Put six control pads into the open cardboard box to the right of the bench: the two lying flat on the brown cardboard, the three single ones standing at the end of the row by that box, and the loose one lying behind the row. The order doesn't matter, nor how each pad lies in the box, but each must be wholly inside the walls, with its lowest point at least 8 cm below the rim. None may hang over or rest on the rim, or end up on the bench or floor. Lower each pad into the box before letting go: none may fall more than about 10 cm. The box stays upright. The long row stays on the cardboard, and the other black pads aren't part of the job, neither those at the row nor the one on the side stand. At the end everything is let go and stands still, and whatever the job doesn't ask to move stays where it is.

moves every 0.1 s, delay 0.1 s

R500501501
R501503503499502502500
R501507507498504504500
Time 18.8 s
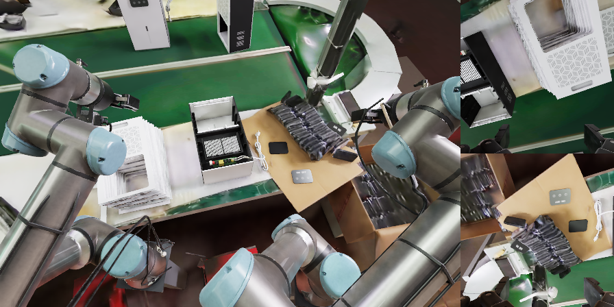C560 R606644362504586550400500506087 L428649375505588547401500510088

R502512511497506506500
R502517516496509508500
R502522521494512510500
R501528526493515512500
R499534531491517514500
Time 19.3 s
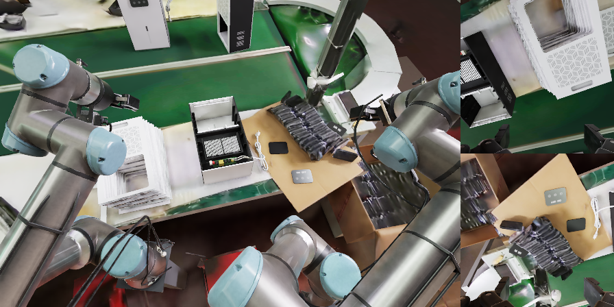C560 R607648365501588547401494514087 L428649375505588547401500510088

R496540535490520515500
R493546539489522515500
R490551542487524515500
R486557543486525514500
R481562544485527513500
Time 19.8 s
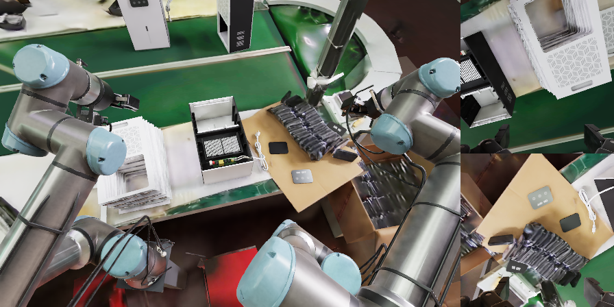C560 R606659374496592539407483532087 L428649375505588547401500510088

R476566544485528512500
R472570544484529510500
R467573542484529508500
R463575539484529506500
R460576536485529505500
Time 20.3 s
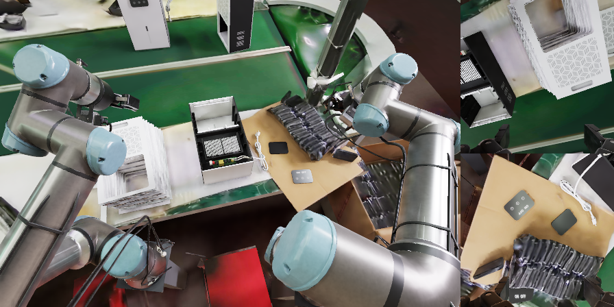C560 R599679387493596525423478560087 L428649375505588547401500510088

R458577532485528503500
R456576528486527502500
R456574524487526500500
R456571519488524499500
R458566515490523498500
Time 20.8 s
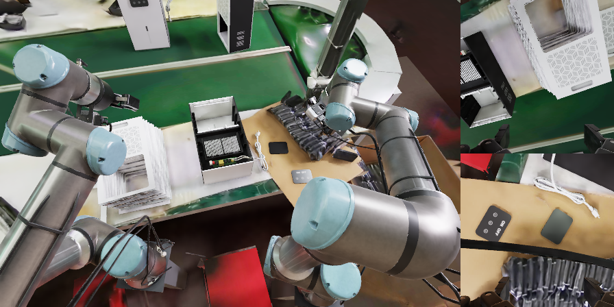C560 R586704398494599510447488584087 L428649375505588547401500510088

R461561512491520497500
R465554509492518497500
R470546506494515497500
R475537504495512497500
R482526503497508498500
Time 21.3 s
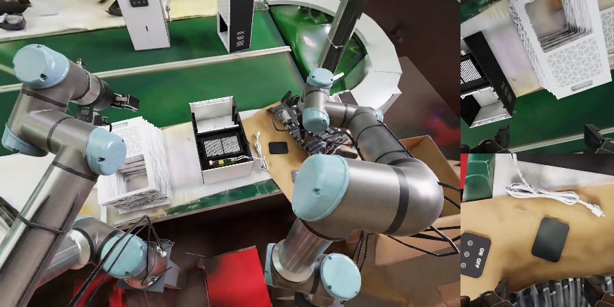C560 R575721401498600502465498594087 L428649375505588547401500510088

R488517502498505498500
R493509501499503499500
R497505501
R498502501
hold
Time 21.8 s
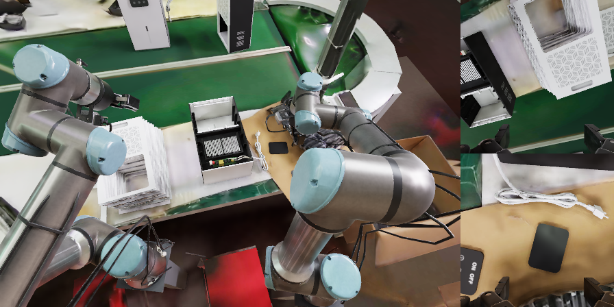C560 R571727402500600499471500596087 L428649375505588547401500510088

hold
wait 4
R496513501500504500500
R485544503500514500500
R475574501500523500500
R471582498500526500500
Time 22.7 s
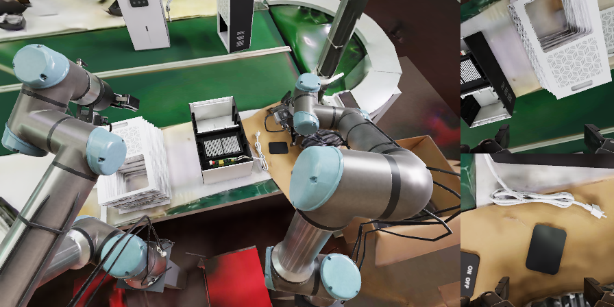C560 R571728403500600500473500596087 L428649375505588547401500510088

R477566497500521500500
R484545496500514500500
R491525496499508500500
R496513497499504500500
R498507498
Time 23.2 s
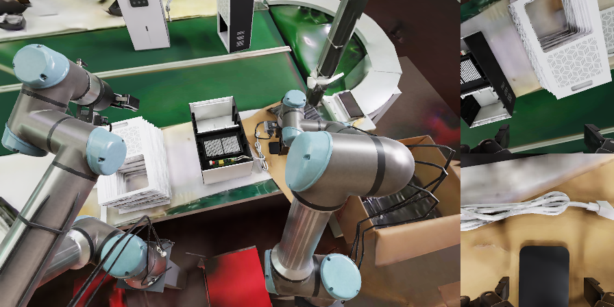C560 R564747403500600500494500600087 L428649375505588547401500510088

R499504498
R499502498
hold
hold
hold
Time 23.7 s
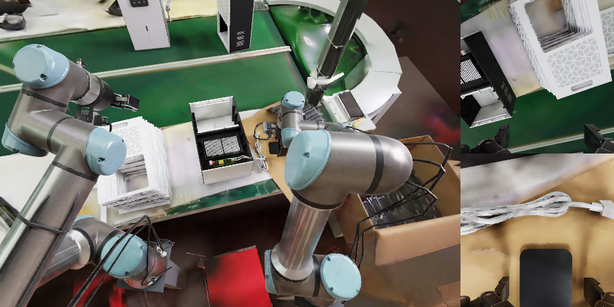C560 R563749402500600499496501600087 L428649375505588547401500510088

hold
hold
R501498501500499500460
R501498501501499500460
R501498501501500500460
R501498501
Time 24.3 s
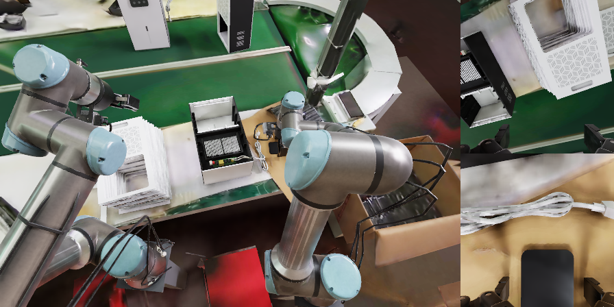C560 R563749402500600499495501600082 L428649375505588547401500510088

R501499501500500500460
R500500500500500500460
R500500500500500500460
R500500500500500500460
R502492498500500500460
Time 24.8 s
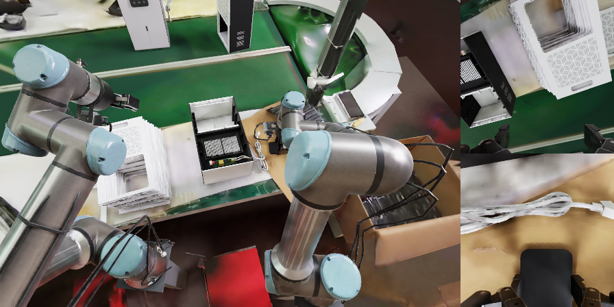C560 R563749402500600500495500600061 L428649375505588547401500510088

R506471492
R512441480
R518409464
R521383444
R517403450
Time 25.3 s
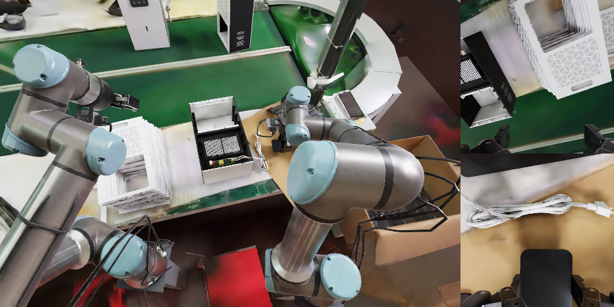C560 R566736398500600500495500600061 L428649375505588547401500510088

R516396435
R514398423
R510421436
R508423429
R505434431
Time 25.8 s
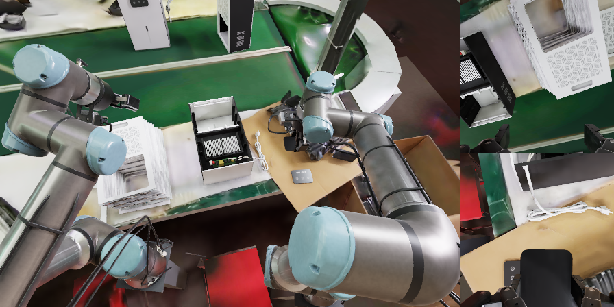C560 R571705380500600500495500600061 L428649375505588547401500510088

R503447440
R501464456
R500479472
R500490484
R500496492
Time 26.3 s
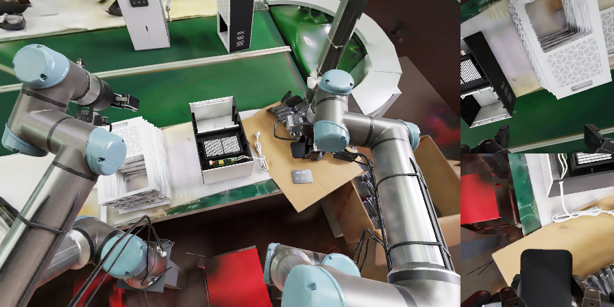C560 R572690364500600500495500600061 L428649375505588547401500510088

R500498496
hold
hold
hold
hold
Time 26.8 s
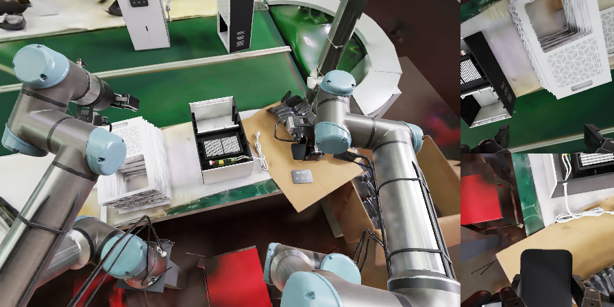C560 R572689363500600500495500600061 L428649375505588547401500510088

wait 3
R502501504
R510503512
R521505526
R538510543
R556516559
R576525573
R597535583
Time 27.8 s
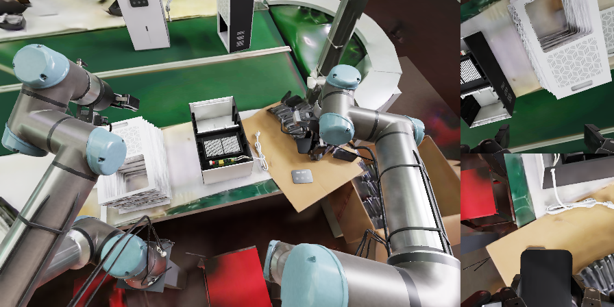C560 R578692370500600499495501600061 L428649375505588547401500510088

R581530566
R598540569
R616552569
R597544554
R619559554
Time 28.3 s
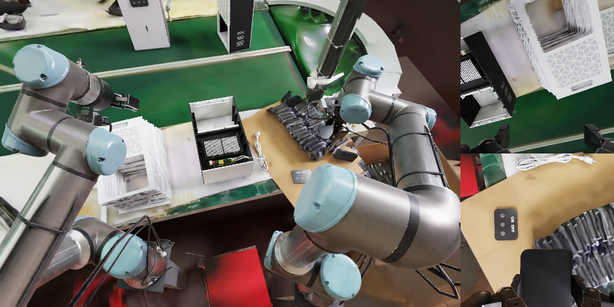C560 R607703394500600500495500600061 L428649375505588547401500510088

R590546538
R615563537
R589550526
R617570524
R591556516
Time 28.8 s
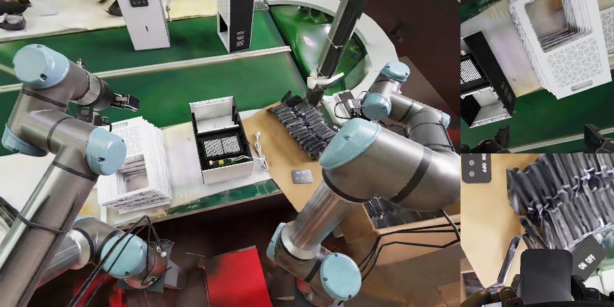C560 R638720406500600500495500600061 L428649375505588547401500510088

R619578511
R592561505
R617584497
R590566494
R612588484500499500490
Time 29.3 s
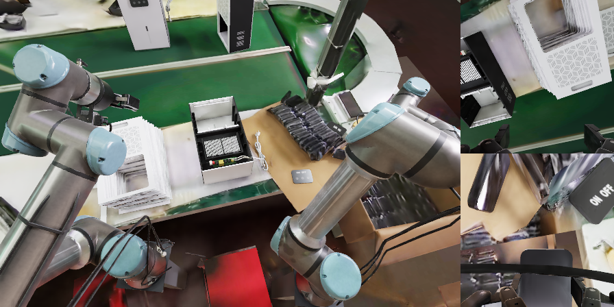C560 R666738409500600500495500600061 L428649375505588547401500510088

R586569485
R605590472
R580570476
R595590462
R571570469
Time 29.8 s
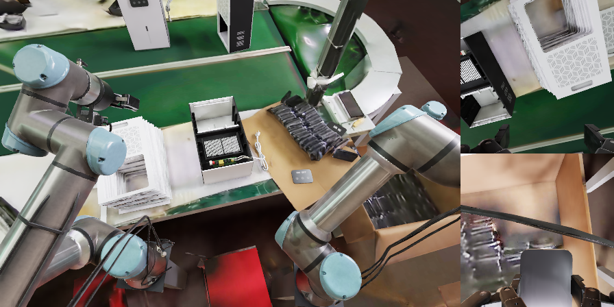C560 R696762405500600500494500600061 L428649375505588547401500510088

R583588455
R587600444
R570582452
R570590444
R563589441
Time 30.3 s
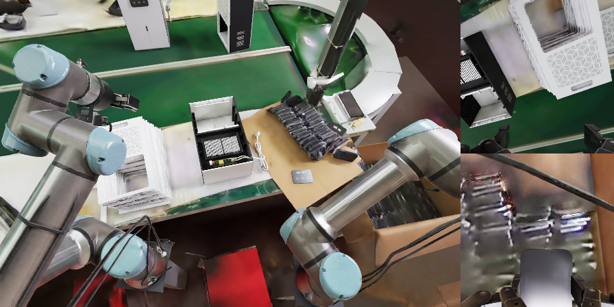C560 R720788392499600500494500600061 L428649375505588547401500510088

R558587440
R549578444
R536560456
R523540470
R513523482
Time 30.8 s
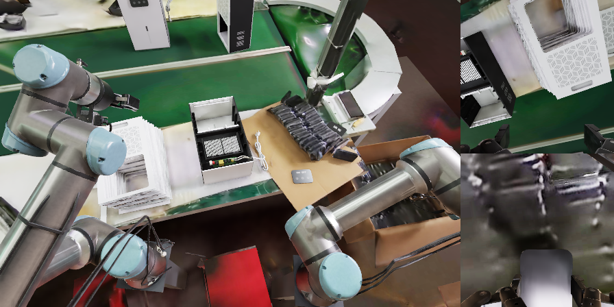C560 R737812376499600500494500600061 L428649375505588547401500510088

R507512490
R503505495
R502502498
hold
hold
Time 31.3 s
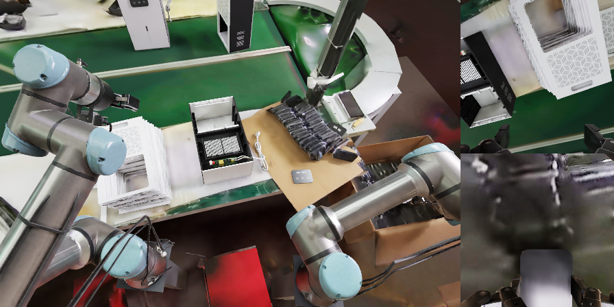C560 R740818371500600500494500600061 L428649375505588547401500510088

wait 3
R499499500500500500519
R500499500500500500519
R500499500500500500519
R500499500500500500519
R500499500500500500518
